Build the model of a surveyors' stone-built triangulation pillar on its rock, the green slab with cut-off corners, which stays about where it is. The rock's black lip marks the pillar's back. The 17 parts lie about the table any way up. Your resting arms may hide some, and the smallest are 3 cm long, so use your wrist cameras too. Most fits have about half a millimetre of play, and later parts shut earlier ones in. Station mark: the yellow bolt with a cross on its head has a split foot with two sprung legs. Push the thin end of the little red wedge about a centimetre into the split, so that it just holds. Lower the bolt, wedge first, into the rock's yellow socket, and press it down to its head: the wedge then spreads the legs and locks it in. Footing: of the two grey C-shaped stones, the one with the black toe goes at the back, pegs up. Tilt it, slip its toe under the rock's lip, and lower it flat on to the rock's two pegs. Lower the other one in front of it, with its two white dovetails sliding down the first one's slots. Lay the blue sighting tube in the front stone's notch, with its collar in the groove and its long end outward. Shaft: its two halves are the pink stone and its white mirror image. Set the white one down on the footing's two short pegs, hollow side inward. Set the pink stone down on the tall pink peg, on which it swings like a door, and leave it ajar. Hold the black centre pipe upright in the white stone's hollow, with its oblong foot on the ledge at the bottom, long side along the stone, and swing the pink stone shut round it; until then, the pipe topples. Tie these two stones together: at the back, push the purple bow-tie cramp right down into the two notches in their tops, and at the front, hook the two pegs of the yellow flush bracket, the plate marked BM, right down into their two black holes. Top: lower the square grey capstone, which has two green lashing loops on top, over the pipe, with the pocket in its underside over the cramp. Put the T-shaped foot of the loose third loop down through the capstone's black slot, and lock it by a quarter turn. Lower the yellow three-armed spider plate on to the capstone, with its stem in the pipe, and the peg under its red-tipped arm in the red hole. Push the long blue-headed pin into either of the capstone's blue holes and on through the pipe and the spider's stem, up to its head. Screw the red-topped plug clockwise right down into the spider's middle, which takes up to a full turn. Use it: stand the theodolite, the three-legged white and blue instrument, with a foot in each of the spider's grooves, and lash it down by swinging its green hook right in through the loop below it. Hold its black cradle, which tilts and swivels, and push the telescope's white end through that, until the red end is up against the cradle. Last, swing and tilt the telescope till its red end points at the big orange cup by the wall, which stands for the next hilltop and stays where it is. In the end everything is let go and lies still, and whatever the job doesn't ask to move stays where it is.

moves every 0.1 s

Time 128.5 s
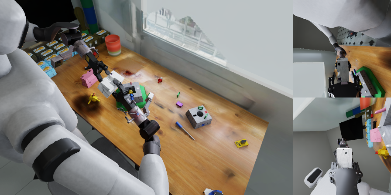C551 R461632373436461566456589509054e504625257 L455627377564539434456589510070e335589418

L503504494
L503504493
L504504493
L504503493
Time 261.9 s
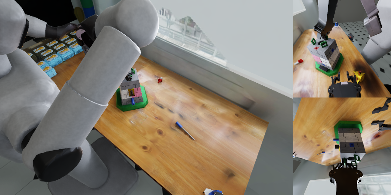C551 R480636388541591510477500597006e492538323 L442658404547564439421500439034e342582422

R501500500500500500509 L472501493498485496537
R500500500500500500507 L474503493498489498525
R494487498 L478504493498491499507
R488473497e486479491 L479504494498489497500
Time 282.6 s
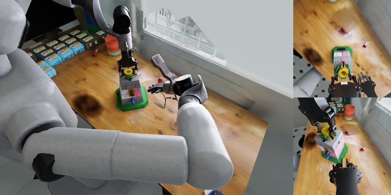C551 R506648385454565561580500561015e524574273 L478633393500600500597500523042e405536401

L500507500
L499506500e502507505
L499505500e501507505
L500504499
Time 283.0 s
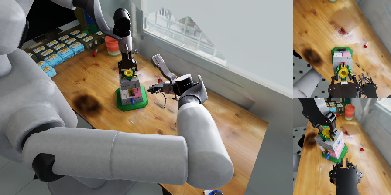C551 R506648385454565561580500561015e524574273 L478635393500600501597500523042e406538402

L500504500
L500504500
L500503500
L500500500
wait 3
R511502489494500496511 L500501500500500500514
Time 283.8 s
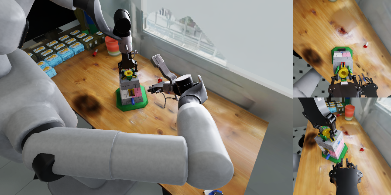C551 R507649384455566560580500561016e524573272 L478635393500600501597500523042e406538402

R522503478489500492511 L500501500500500500511
R519500484492500493508 L500500500500500500509
R518502484492500493500 L500489500
R522507477488499491500 L500479500
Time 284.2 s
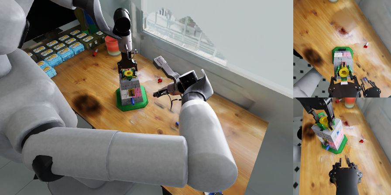C551 R515651376462579549579500561025e524570271 L478633393499600501597501523051e405537402

R518504484491499493500 L502480500
R519505485492499493500e500498500 L502480501
R522510478489499491500e500499500 L501476500
R518508484492500493500 L502479500
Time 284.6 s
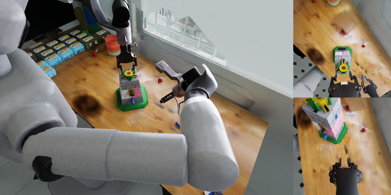C551 R523654368471588537578499562025e524568271 L478625393499600501597501523051e403534401

R518508484492500493500 L502490501
R522513479488500491500 L501497500
R518510483490500493500
R517511483491499493500
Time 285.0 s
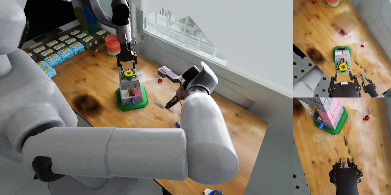C551 R531659361481595524578500562025e523566274 L478624393499600501597500523051e403533400

R520514480490499492500
R519514482491499493500
R515511486493499494500e501505504
R511510489494500495500e501507503
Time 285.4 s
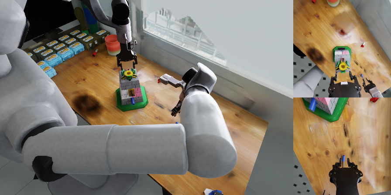C551 R538664354491599513577499563025e524566276 L478623393500600501597500523051e403533400

R507509492495500497500 Le500497496
R507507493496500498500 Le501497496
R506506494497500498500 L500501502
R505506494497500498500
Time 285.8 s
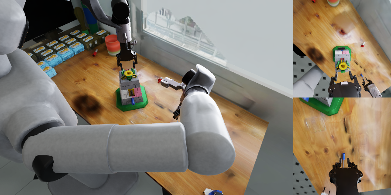C551 R540666352494600508577499564025e524567277 L478623393500600500597500523051e403533399

R504505495497500498500
R504505495497500498500
R505505495e501506500
R504504496498500499500e501507499
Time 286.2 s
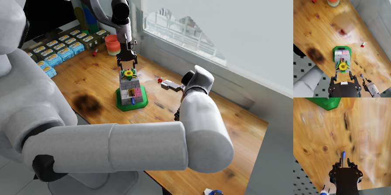C551 R542668350497600504577500564025e524568278 L478623393500600501597500523051e403533399

R501502498
hold
hold
hold
R500503500
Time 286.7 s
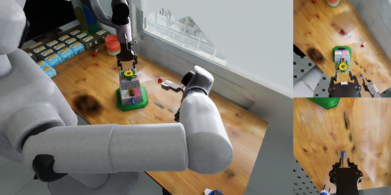C551 R542669349497600504577500564025e524569278 L478623393500600501597500523051e403533399

R500505501
R500507501500499500500
R499506502
R500506501
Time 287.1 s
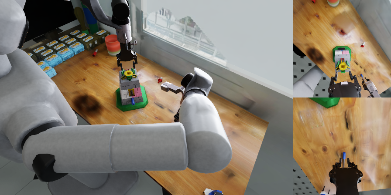C551 R542671349496600504577500564025e524570278 L478623393500600501597500523051e403533399

R500506501
R500506501
R500507501
R500507501
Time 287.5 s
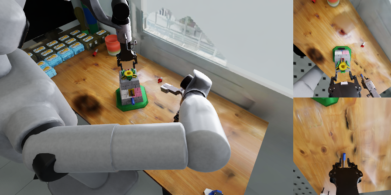C551 R542674349497600503577500564025e524571279 L478623393500600501597500523051e403533399

R500507501
R500506502
R500507502
R499506502
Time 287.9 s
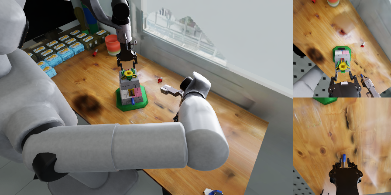C551 R542676350497600503577500564025e524572280 L478623393500600501597500523051e403533399

R499507501
R500507501
R500507501
R500506502
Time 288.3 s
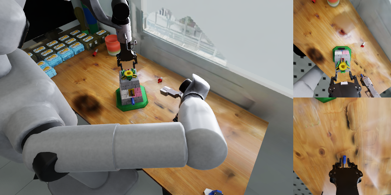C551 R542679350497600503577500564025e524573281 L478623393500600501597500523051e403533399

R500507502
R500507501
R499507501
R499507501
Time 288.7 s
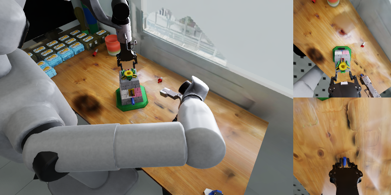C551 R542682350497600503577500564025e525575282 L478623393500600501597500523051e403533399

R500506502
R500504501
R500503502e500506499
R500502501
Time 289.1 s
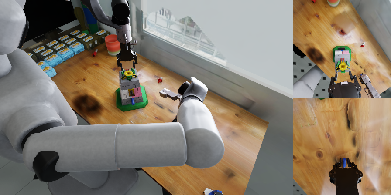C551 R541683350497600504576500565025e525576282 L478623393500600501597500523051e403533399

R500502500
R501502500
R501503500
R500500500
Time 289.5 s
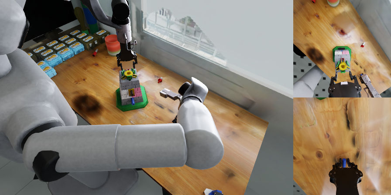C551 R542683350497600504577500564025e525577282 L478623393500600501597500523051e403533399

hold
R500499500
hold
R500500499500500500491
R499502498500499500491
R499501499500499500493
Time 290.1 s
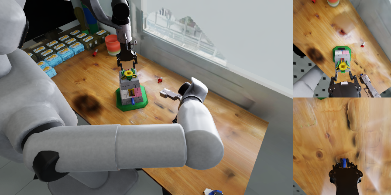C551 R542683350497600504576500564017e525577282 L478623393500600501597500523051e403533399

R500501499
hold
hold
R500501499499500499483
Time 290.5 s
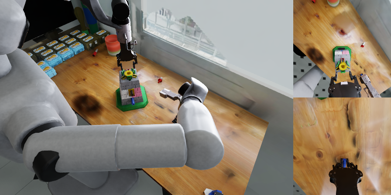C551 R542684350497600504576500565015e525577282 L478623393500600501597500523051e403533399

R500501499499500499483
R500500501500500500487
R500500501500500500487
R500500500500500500487
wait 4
R500478500
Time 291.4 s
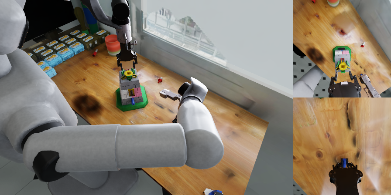C551 R541683350497600503576501564014e525576282 L478623393500600501597500523051e403533399

R500456500
R500458510503504505490
R498473516505509510490
R499483517505512512490
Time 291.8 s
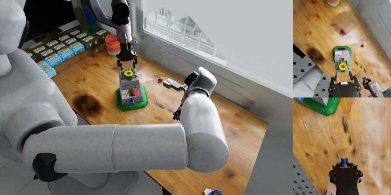C551 R540669353487599507581506558014e524572279 L478623393500600501597500523051e403533399

R498486518504512513490
R498488518504512513490
R497489519505512513490
R497490518505512513490
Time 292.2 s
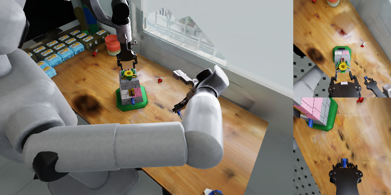C551 R538664360470594517588520544014e524575282 L478623393500600501597500523051e403533399

R497490518504512514490
R497491518504512514490
R497491518504512513490
R497491517504512513490
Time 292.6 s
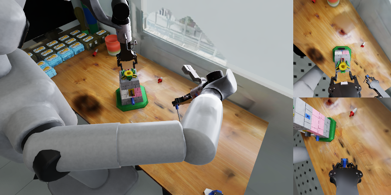C551 R537660367456585529589536530014e524579285 L478623393500600501597500523051e403533399

R497491518505512514490
R497492517504513514490
R496493517504513514490
R496492518505512514490
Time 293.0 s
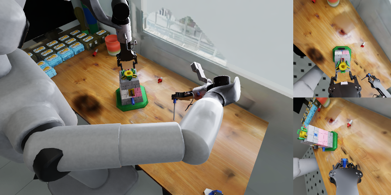C551 R535656374446573543584552517014e524583286 L478623393500600501597500523051e403533399

R497493517504512514490
R497494517504512514490
R496494518504512513490
R496494517504512513490
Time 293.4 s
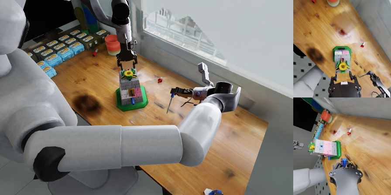C551 R534653382442558557574567506014e524588287 L478623393500600501597500523051e403533399

R496493517505512514490
R498495516504512514490
R498496516504512514490
R497496516504512514490
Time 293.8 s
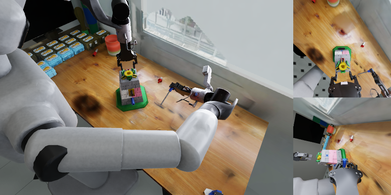C551 R533650389443543570559581499014e523594285 L478623393500600501597500523051e403533399

R496496516504512514490
R495496516504512514490
R495496516504512514490
R495497515504511514490
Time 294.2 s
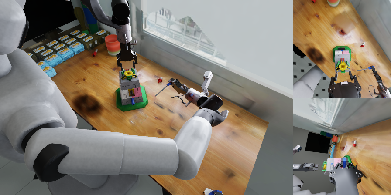C551 R531648396450527582541591495014e522600282 L478623393500600501597500523051e403533399

R496497515505511514490
R496497516504512514490
R495498516504512514490
R495498516504512513490
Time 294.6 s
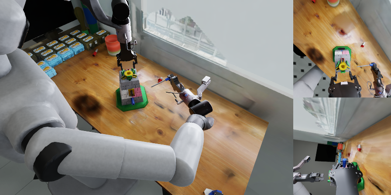C551 R530647403461513591521598496014e520605280 L478623393500600501597500523051e403533399

R495499515504512513490
R494499515505511514490
R494501516504511514490e486528497
R487502509502506509490e487526492
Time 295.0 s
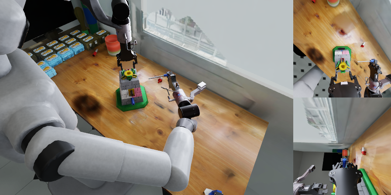C551 R529647409475502597503600499014e517612278 L478623393500600501597500523051e403533399

R483499500502502504490
R485499497
R488499497
R490499498e491514491
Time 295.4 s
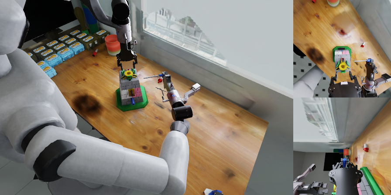C551 R523647408476501597502600499014e515616274 L478623393500600501597500523051e403533399

R493499498500501501490e489517492
R493499498
R492500499
R493499499
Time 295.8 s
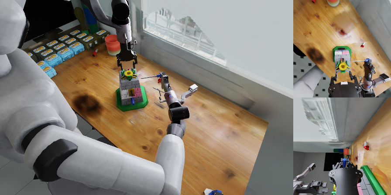C551 R520647407476501597501600499014e512620272 L478623393500600501597500523051e403533399

R495499499e492510496
R498499499e493510498
hold
hold
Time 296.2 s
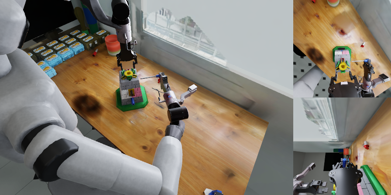C551 R519647407477501597501600499014e510622270 L478623393500600501597500523051e403533399

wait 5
R499499499
R498499498501500501490
R499499497
R500499496501501501490e493508495
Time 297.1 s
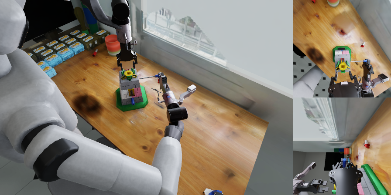C551 R518646406476500597500600500014e510623270 L478623393500600501597500523051e403533399

R499498497e491510495
R497500498
R496500499
R496500499
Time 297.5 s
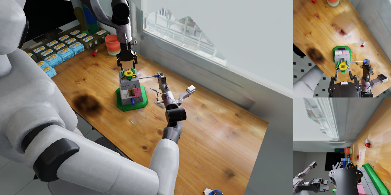C551 R517646406477499597499600501014e507625269 L478623393500600501597500523051e403533399

R496500499
R497501498e492509497
R495500498e490510496
R493500498
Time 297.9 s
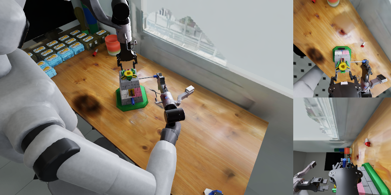C551 R515646405477499597499600501014e505627267 L478623393500600501597500523051e403533399

R493500498
R493499499
R494499498
R494499498e492507497
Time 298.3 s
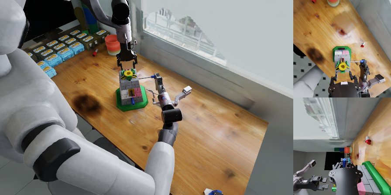C551 R512646405477499597499600501014e504628266 L478623393500600501597500523051e403533399

R495500498e491508497
R493500499
R493500499
R493499499
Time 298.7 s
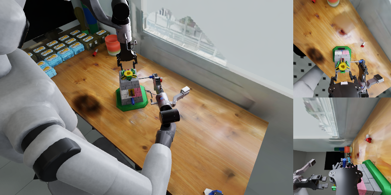C551 R510646404477499597499600501014e502630265 L478623393500600501597500523051e403533399

R494499498
R494499498
R494500498e493506497
R494500498e492507497
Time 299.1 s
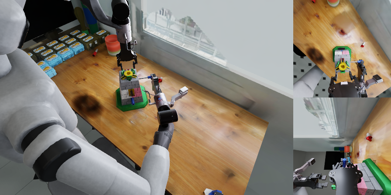C551 R507646403477499597499600501014e501631264 L478623393500600501597500523051e403533399

R493500498
R493500499
R493500499
R494499498
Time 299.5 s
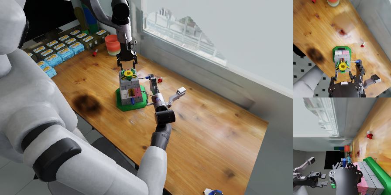C551 R505646403477499597499600501014e499632263 L478623393500600501597500523051e403533399

R493499498
R493500498
R493500499e493505497
R494500499e493505497
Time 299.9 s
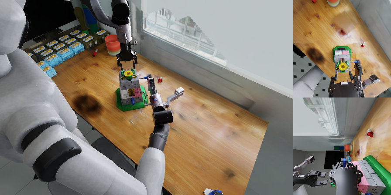C551 R502646402477499597499600501014e498633262 L478623393500600501597500523051e403533399

R493500498
R494500498
R494500498
R494499498
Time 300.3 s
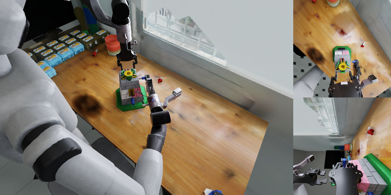C551 R499646402477499597499600501014e496634261 L478623393500600501597500523051e403533399

R494499499
R493500499
R493500498
R492500498
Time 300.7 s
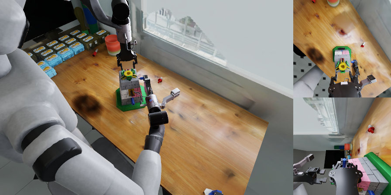C551 R497646401477499597499600501014e496634260 L478623393500600501597500523051e403533399

R494500499
R496500499
R497500499
R497500499
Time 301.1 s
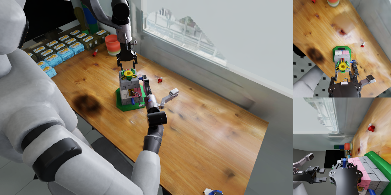C551 R496646401477499597499600501014e495634259 L478623393500600501597500523051e403533399

R497500499
R497500499
R497500500
R498500500e496503500
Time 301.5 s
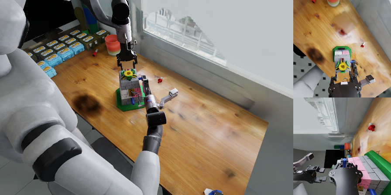C551 R495646401477499597499600501014e495634259 L478623393500600501597500523051e403533399

hold
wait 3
R498500500
R498500500
R497500500
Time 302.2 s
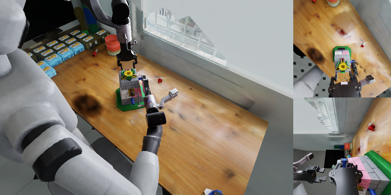C551 R495646401478499597499600501014e494635259 L478623393500600501597500523051e403533399

R497500499
R496500499
R500500500
hold
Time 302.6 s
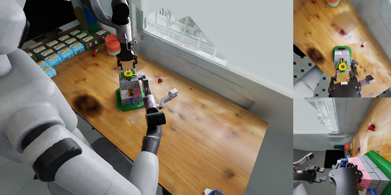C551 R495646400478499597499600501014e494635259 L478623393500600501597500523051e403533399

hold
hold
hold
R500500500500501500514 L495501487492500501500
R500500500500501500509 L490503474484500501500
